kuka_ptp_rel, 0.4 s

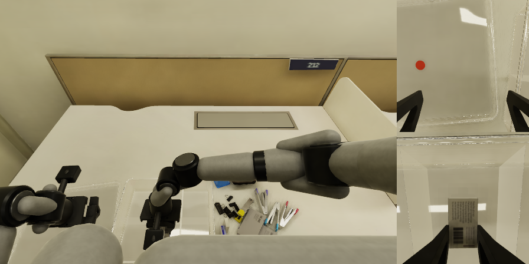R joints -40 0 -85 -81 -37 -11 -76, 269 159 50, -27 -1 -96, 2 100 -1, 29. L joints 46 43 57 -146 65 86 3, 287 383 118, 35 4 -94, 7 -100 -1, 89. Torso joints 681. Base. Camera 65 60 653, 71 0 -70, 0 -100 0

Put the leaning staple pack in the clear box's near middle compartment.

R: PTP_REL {A1 1.47, A2 -1.05, A3 -0.20, A4 2.77, A5 -1.49, A6 -1.15, A7 1.29}
R: GRIP(24.7)
